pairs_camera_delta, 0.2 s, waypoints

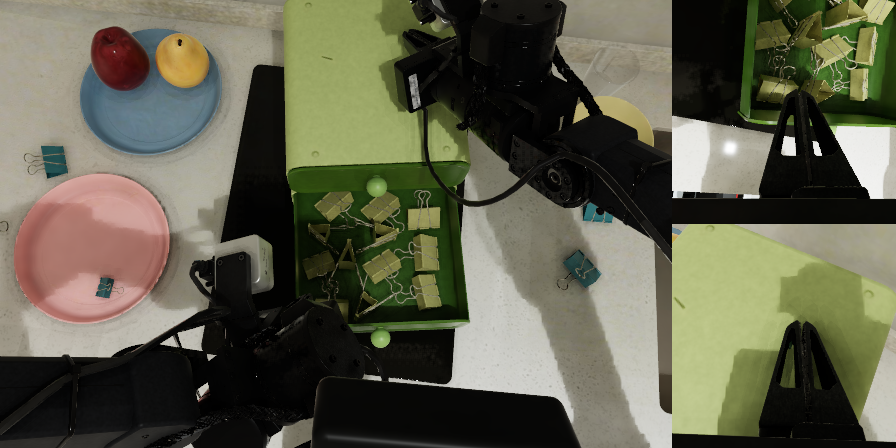R 82 -192 600, -38 -61 70, 90 -43 12, 0. L -29 79 566, 23 -32 92, 92 -23 -31, 0. Camera 760, 0 -28 -96

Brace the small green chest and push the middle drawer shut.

R: position x=+0 y=+1 z=+0 rotation rx=-0.6 ry=+0.1 rz=-0.1 | L: position x=+0 y=+22 z=+4 rotation rx=+6.0 ry=+7.0 rz=+2.6
